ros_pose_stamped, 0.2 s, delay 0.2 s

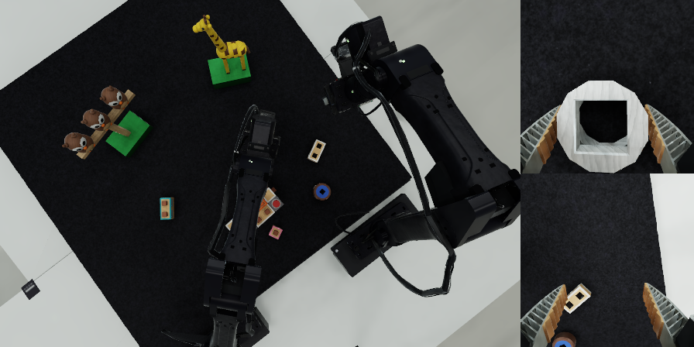R 368 -342 171, 19 0 -98, -21 -98 -4, 67. L 422 -134 18, 37 -27 -89, -72 -68 -9, 67. Camera 294 -49 833, 5 -3 -100, -57 -82 0
right_pose: {position: {x: 0.3685, y: -0.3423, z: 0.1709}, orientation: {x: -0.990, y: 0.105, z: -0.095, w: 0.009}}
right_gripper: {position: 0.0667}
left_pose: {position: {x: 0.4223, y: -0.1336, z: 0.0177}, orientation: {x: 0.888, y: -0.395, z: 0.232, w: 0.052}}
left_gripper: {position: 0.0668}

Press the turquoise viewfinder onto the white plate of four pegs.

right_pose: {position: {x: 0.3685, y: -0.3422, z: 0.1708}, orientation: {x: -0.990, y: 0.105, z: -0.095, w: 0.009}}
right_gripper: {position: 0.0659}
left_pose: {position: {x: 0.4163, y: -0.1305, z: 0.0456}, orientation: {x: 0.886, y: -0.394, z: 0.236, w: 0.056}}
left_gripper: {position: 0.0663}
